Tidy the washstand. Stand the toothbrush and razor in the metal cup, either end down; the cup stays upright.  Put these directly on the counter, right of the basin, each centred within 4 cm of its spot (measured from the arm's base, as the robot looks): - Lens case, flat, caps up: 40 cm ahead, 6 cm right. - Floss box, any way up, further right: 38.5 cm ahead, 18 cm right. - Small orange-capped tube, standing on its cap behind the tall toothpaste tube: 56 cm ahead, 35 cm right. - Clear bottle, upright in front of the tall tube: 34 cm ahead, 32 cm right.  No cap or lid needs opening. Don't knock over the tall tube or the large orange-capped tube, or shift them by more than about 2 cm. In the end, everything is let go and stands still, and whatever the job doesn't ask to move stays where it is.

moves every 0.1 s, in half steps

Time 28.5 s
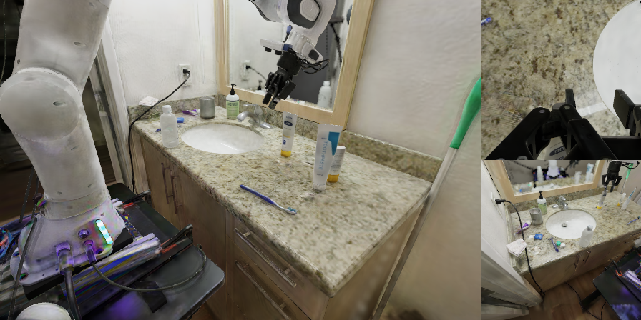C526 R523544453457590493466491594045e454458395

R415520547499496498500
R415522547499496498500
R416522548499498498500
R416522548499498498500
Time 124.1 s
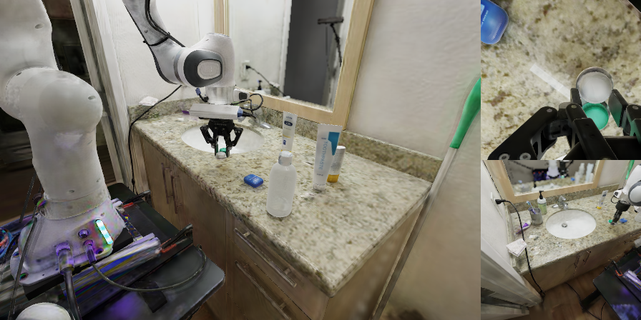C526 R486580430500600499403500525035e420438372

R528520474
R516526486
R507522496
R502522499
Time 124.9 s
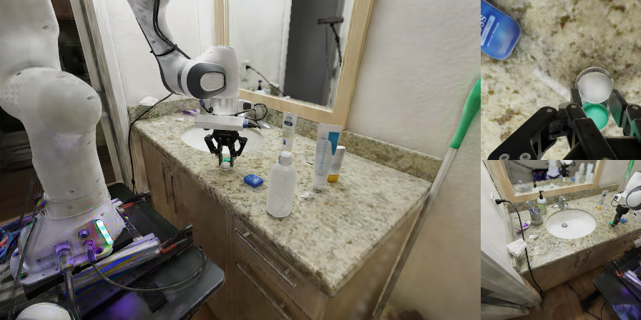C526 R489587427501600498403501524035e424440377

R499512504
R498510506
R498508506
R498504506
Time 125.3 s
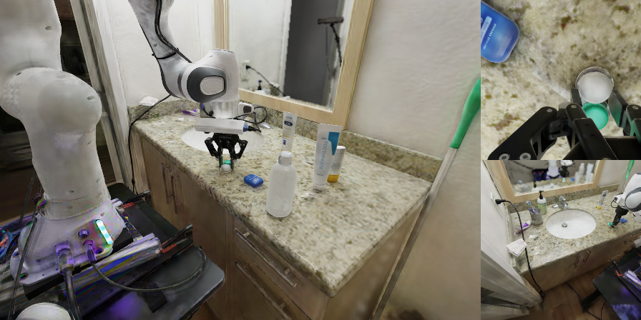C526 R489590427501600498403501524035e425440379

R498500508
R498496508
R498494508
R498494508
R498494508
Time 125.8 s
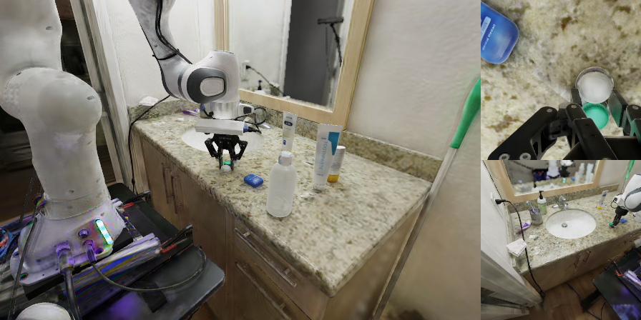C526 R489590427501600498403501523035e425440379

R498494508
R498494508
R498494506
R499494504
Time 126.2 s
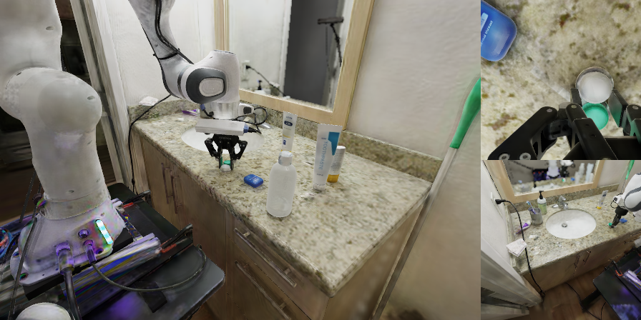C526 R489590428500600500403500523035e425440379

R501494502
R501494502
R502496501
R502496501
R502496501
R502496501
R502496501
R502496501
hold
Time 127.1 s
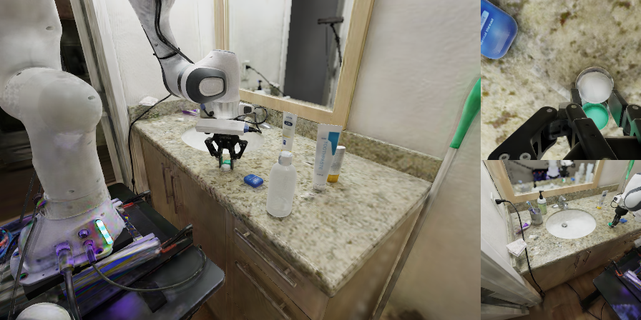C526 R489590428500600500403500523035e425440379

hold
hold
hold
hold
R498500499500502500523
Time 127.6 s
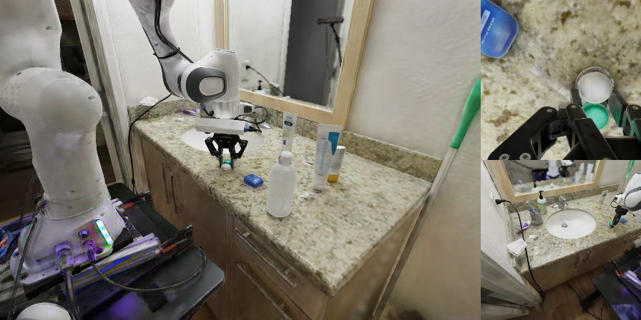C526 R489589428500600500403500523035e425440379

R498500499500502500523
R498500499500502500523
R498500499500502500515
R496500499500502500507
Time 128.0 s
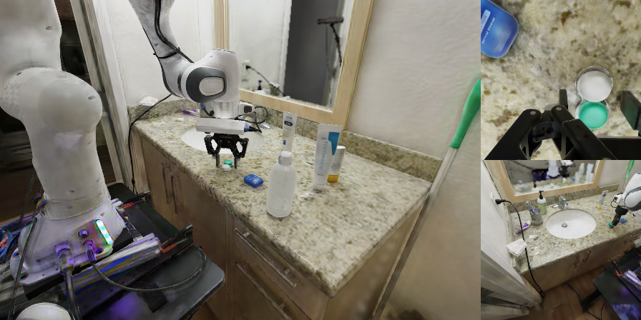C526 R489589428500600500403500523058e425440379

hold
hold
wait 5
R496456499
R498412499
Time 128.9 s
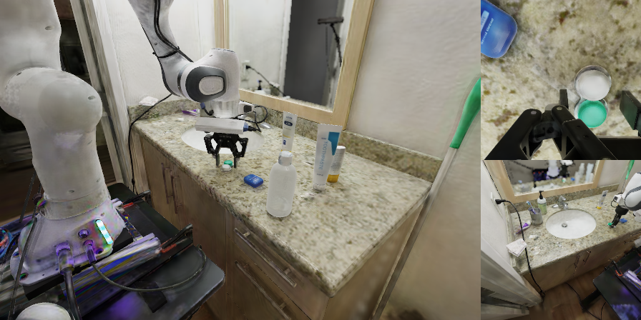C526 R489589428500600500403500524057e425440378

R499374498500500500532
R504348495500498500532
R507382491498498499529
R508426488497500497520
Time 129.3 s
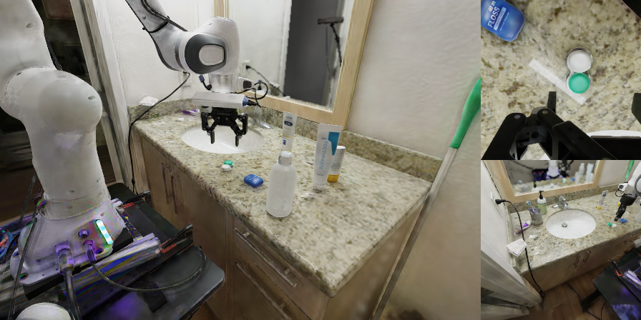C526 R488571430499600502403498524078e415438365

R509470484494500498511
R511496484492500498500
R511506484492498498500
R512508485492498498500
R512506485492498498500
R512506485492498498500
R514506485492498498500
R512506485494500498500
R514506487494500498500
R514506487494500498500
R514504487494498498500
R514504487494498498500
R514504487494498498500
R514504487494498498500
R514504487494498498500
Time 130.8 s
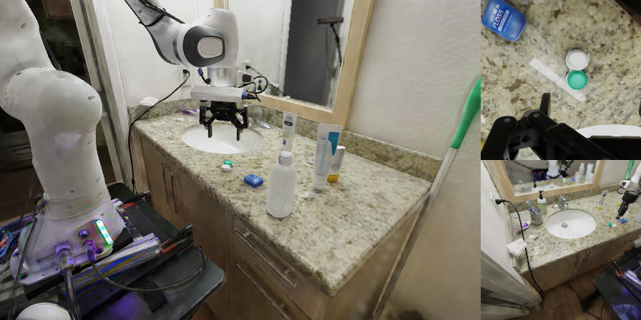C526 R487567429499600503403499524089e413438361

R511504489494498498500
R508504492
R507504498
R504502501
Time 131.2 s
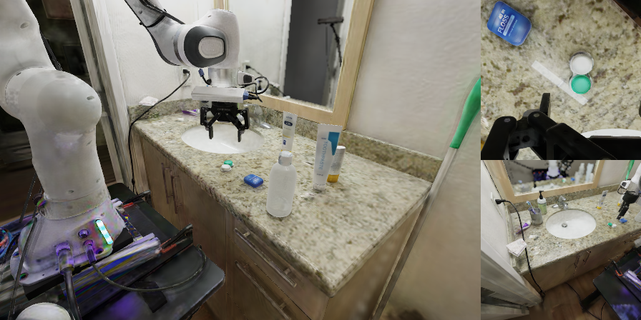C526 R488567428500600502403499524089e413438361

R504502501
R504500501
R504500501
R504500501
R504500501
R504500501
R504500501
R505500504
R505500504
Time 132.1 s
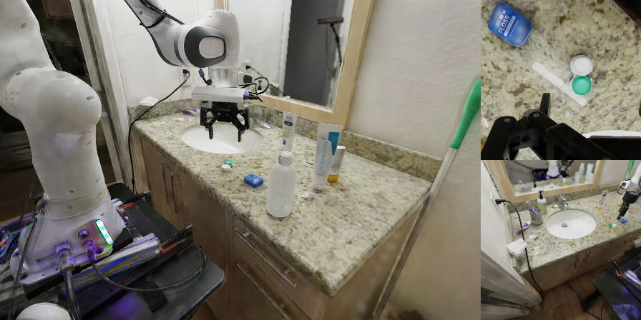C526 R488568428500600501403500523089e413437361

R503500503
hold
hold
hold
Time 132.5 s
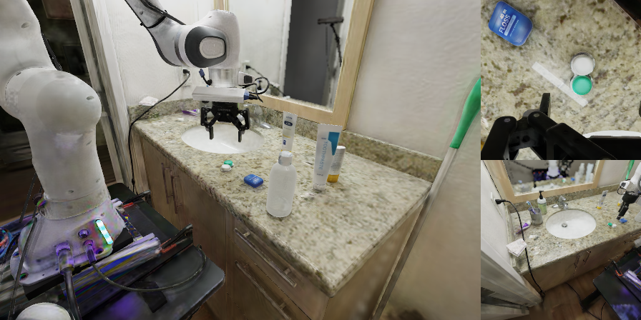C526 R488568428500600501403500523089e413437362

hold
hold
hold
hold
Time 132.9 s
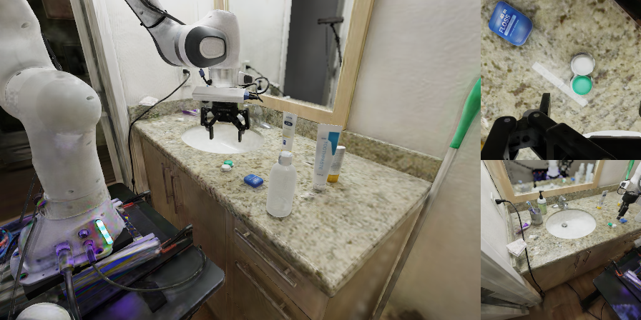C526 R488568428500600501403500523089e413437362

done
